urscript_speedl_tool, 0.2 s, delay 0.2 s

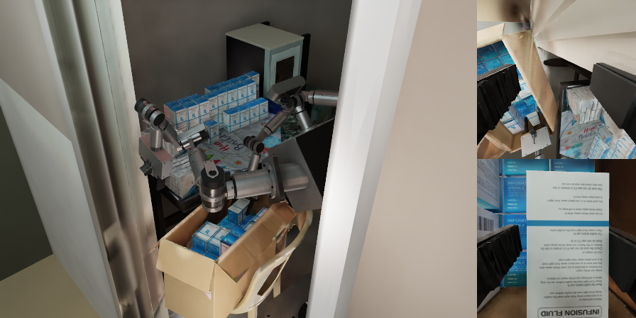R 9 1256 1438, -27 90 -34, -83 -4 55, 72. L -307 923 1220, -18 96 21, -65 -27 71, 72. Camera 1222, 0 56 83, 100 0 0

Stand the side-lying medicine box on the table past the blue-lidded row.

speedl(in_tool([0.000, -0.003, -0.001, 0.01, 0.00, -0.01]), a=5) # right
rq_move(3) # right
speedl(in_tool([0.000, 0.000, 0.000, 0.00, 0.00, 0.00]), a=5) # left
rq_move(4) # left
